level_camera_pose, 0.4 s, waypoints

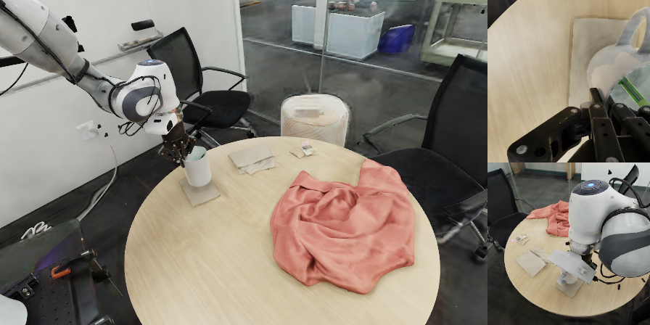R -256 595 777, 2 100 2, 86 -3 52, 5. Camera 722, -5 62 79, 100 9 0
R436649444502600502586497552005

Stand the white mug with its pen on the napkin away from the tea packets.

R435650443502600502586497552000
